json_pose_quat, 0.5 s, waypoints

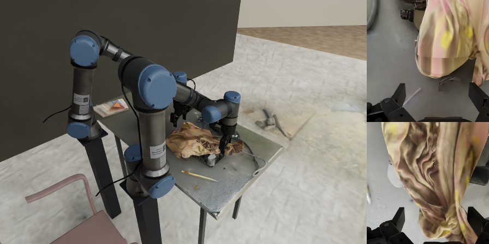R 416 -453 95, 0 0 -100, 95 30 0, 88. L 397 -125 97, 0 0 -100, -98 -18 0, 88. Camera -365 -943 904, 57 59 -58, 72 -70 0
{"right": {"position": [0.416, -0.453, 0.095], "rotation": [0.000, -0.591, -0.806, 0.003], "gripper": 0.088}, "left": {"position": [0.397, -0.125, 0.097], "rotation": [0.002, -0.770, 0.638, 0.002], "gripper": 0.088}}

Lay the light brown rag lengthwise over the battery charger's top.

{"right": {"position": [0.417, -0.452, 0.169], "rotation": [-0.001, -0.592, -0.806, 0.002]}, "left": {"position": [0.396, -0.125, 0.171], "rotation": [0.002, -0.770, 0.639, 0.000]}}
